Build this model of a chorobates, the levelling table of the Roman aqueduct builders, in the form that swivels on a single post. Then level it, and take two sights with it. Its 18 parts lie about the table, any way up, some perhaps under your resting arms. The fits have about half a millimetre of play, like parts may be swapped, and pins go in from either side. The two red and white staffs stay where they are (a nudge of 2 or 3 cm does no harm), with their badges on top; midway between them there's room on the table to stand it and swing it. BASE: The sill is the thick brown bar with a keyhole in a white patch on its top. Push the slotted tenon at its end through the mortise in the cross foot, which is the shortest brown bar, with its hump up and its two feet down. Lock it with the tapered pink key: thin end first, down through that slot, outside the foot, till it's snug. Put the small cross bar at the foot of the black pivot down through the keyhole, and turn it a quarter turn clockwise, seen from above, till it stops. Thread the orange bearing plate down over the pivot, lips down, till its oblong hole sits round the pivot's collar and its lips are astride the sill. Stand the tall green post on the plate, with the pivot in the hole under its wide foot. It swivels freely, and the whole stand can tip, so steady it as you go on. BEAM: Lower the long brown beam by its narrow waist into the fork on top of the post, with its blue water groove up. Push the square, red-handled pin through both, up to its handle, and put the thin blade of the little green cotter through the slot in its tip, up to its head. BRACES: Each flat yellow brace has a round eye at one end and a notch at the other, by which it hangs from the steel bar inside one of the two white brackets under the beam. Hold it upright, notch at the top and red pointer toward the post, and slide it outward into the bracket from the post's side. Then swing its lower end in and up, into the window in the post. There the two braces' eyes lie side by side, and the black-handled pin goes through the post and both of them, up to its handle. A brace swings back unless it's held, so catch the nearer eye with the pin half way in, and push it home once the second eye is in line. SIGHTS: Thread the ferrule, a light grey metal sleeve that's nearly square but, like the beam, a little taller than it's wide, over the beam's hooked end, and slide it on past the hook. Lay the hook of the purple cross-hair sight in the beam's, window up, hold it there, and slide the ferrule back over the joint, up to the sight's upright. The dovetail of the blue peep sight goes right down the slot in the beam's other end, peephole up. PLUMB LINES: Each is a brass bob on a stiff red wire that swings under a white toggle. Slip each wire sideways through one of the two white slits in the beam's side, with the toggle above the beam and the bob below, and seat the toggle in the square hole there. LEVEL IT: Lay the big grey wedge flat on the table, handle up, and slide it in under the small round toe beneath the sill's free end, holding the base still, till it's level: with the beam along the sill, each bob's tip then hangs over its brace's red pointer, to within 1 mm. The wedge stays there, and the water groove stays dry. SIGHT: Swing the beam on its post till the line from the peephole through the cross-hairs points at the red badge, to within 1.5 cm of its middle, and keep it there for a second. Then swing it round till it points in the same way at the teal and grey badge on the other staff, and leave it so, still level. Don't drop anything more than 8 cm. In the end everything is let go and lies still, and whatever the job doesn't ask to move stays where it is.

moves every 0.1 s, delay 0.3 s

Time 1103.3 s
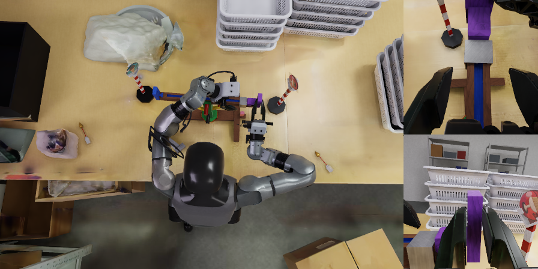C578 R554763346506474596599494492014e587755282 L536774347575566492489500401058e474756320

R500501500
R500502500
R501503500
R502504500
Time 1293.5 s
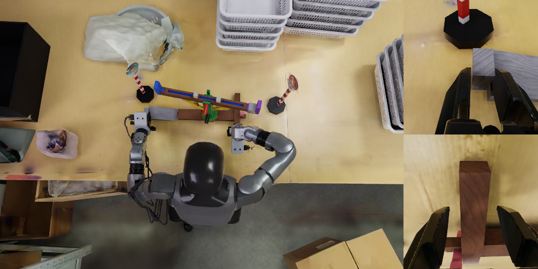C578 R540833333505597526400505504047e573764302 L444829352504549587600499496020e444800267

R501499501500500500494
R500499501500500500494
R500499500500500500494
R500498501501501500494
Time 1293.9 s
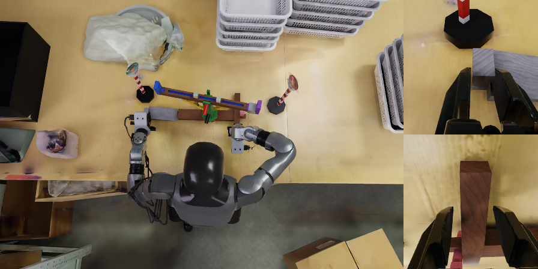C578 R540833333506597525400505504039e573764302 L444829352504549587600499496020e444800267

R500498501501500500494
R500498501500500500494
R501499501500500500494
R501499501500500500494
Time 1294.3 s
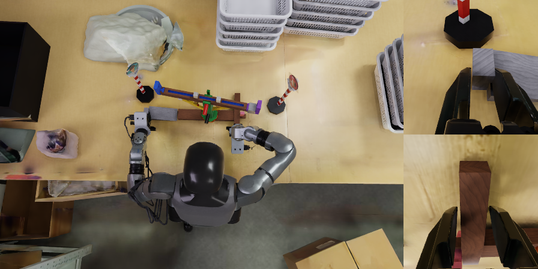C578 R540833333505597525400504504031e573764302 L444829352504549587600499496020e444800267

R500498501501500500494
R499499501500500500494
R499499501500500500495
R500499501500500500495
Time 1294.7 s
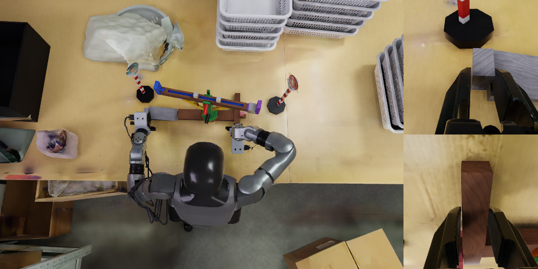C578 R541833333506597525400505504024e573764302 L444829352504549587600499496020e444800267

R499498501501500501507
hold
hold
hold
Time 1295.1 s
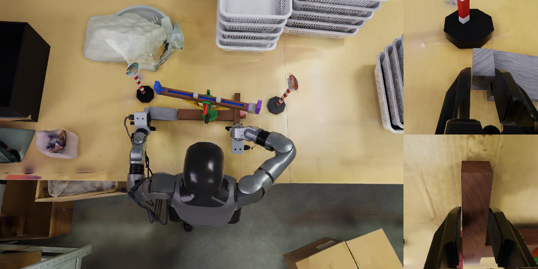C578 R541833333506597525400506504024e573764302 L444829352504549587600499496020e444800267

hold
L500502500499500500505
L500503499
L500503499
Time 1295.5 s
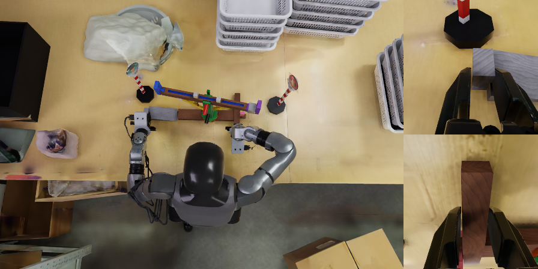C578 R541833333506596526400505504024e573764302 L444829352504549587600499496020e444800267

L500503499
L500503499
L500503499
L500503499
L500503499
L500503499
L499503499
L499502499
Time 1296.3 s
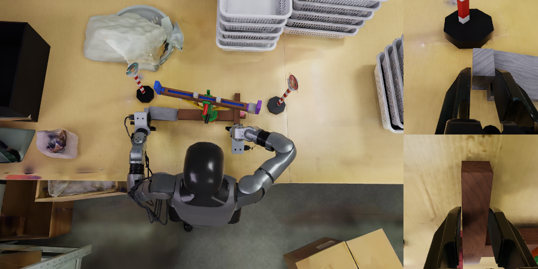C578 R540833333506597526400505504024e573764302 L444829352504549587600499496020e444800267

L500502499
L500502499
L500502499
L500502499
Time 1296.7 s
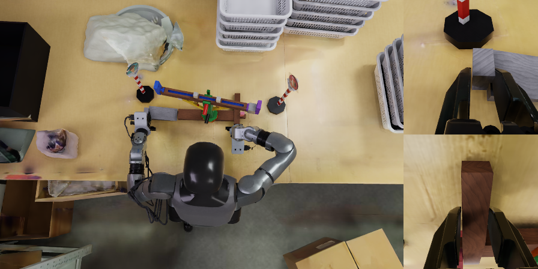C578 R540833333506597526400505504024e573764302 L444829352504549587600499496020e444800267

L504502499
R499500500 L509502499
L512502499
R498500500 L515502499
R498500500 L516501498
R497500500 L516502498
R497500500 L518501498
R496500500 L521502499499503499500
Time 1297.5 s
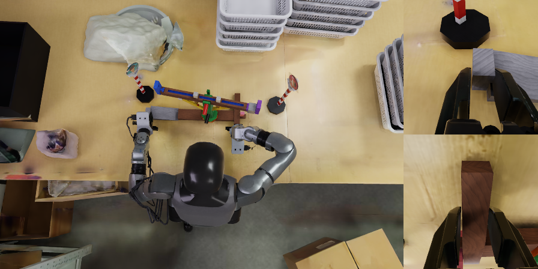C578 R540833333506596526400505504024e573764302 L446829352502549587600500498020e445800267

R495501500 L524502499499504498500
R495501500 L525502499499504497500
R494501500 L526501498499504497500
R493501499 L527501498499505497500
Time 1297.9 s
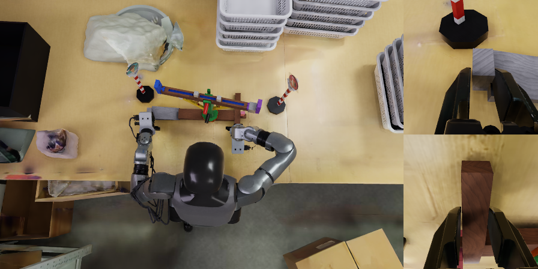C578 R541832333507596526400506504024e573763302 L447829352498549587600503501020e446801267

R493501499 L528502498499505497500
R493501499 L529502499499506496500
R493501499 L525502499499506496500
R493501499 L525502498499506496500
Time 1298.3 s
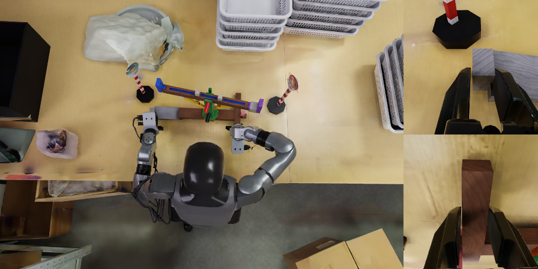C578 R541832334507596527400506505024e573764302 L450828352496548587600504503020e448802267

R493501499 L525502498499506496500
R493501498 L526502498499506496500
R493501498 L525502498499506496500
R494501498 L525502498499506496500
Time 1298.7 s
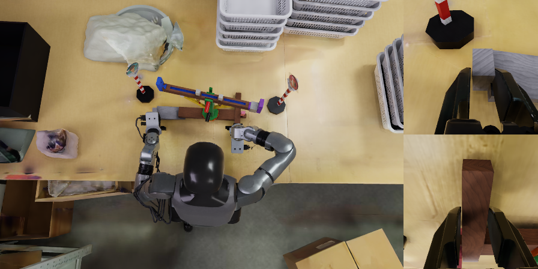C578 R541832334507596527400506505024e573764302 L453829352496548587600504503020e449803267

R494502498 L525501498499506496500
R494502498 L524501499499506496500
R494502498 L523501499499506496500
R494502498 L523501499500506496500
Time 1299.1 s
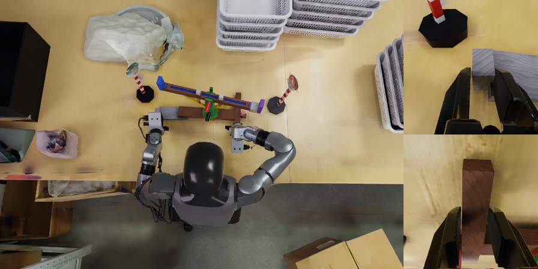C578 R540832334507596527400506505024e573764302 L456829352496549587600504503020e450804267

R494502498 L522501499500506497500
R495501498 L523501499500506497500
R496501498 L523501498499506496500
R496501498 L521501498499506496500
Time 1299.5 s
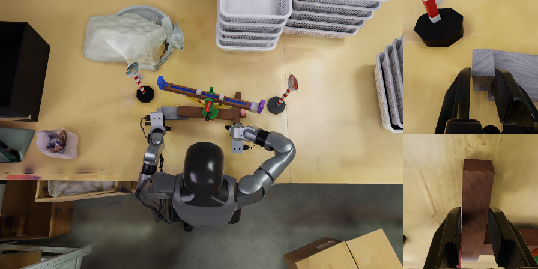C578 R540832334507596527400506505024e573764302 L458829352496549587600504503021e451804268

R496501498 L521501498499506496500
R496501498 L522501498499506496500
R497501498 L523500499499506496500
R497501498 L523500499499506496500
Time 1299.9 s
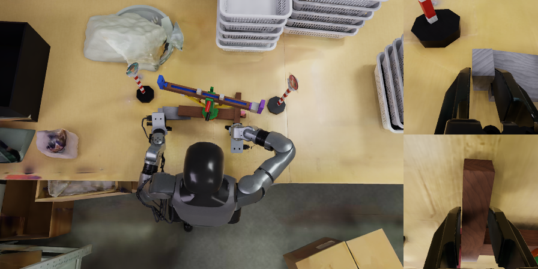C578 R540832334507596527400506505025e573764302 L459829352495549587600505503021e452804268

R497501498 L523501498500506496500
R498501498 L522501498500506496500
R498501498 L520501498499506496500
R498501498 L519501498499506496500
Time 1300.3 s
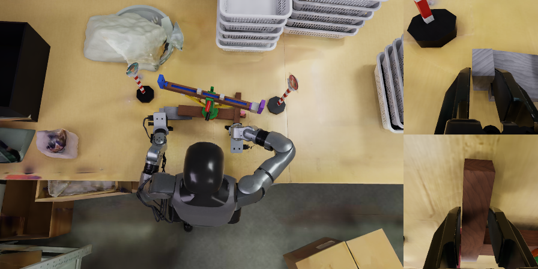C578 R540832334507596527400506505025e573764302 L460829352495549587600505503021e452805268

R498501498 L519501498499506495500
R498501498 L519501499499506495500
R498501498 L519501499499506495500
R498501498 L519501498499506495500
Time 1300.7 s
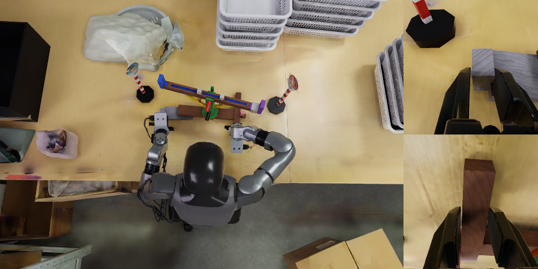C578 R540832334507596527400506505025e573764302 L461829351495549587600505503021e452805268

R499501498 L518501498499506495500
R499501498 L518501498499506495500
R499501498 L518501498499506495500
L519501498500506495500
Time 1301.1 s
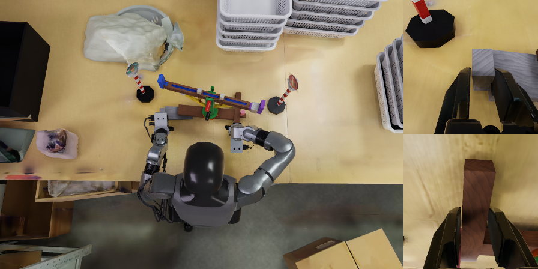C578 R540832334507596527400506505025e573764302 L461829352495549587600505503021e453805268

L519501498500506495500
L518501498499506495500
L518501498499506496500
L518501498499506496500
L520501499499506495500
L521501499499506495500
L522501498499505495500
L522501498499505496500
L523501498499506496500
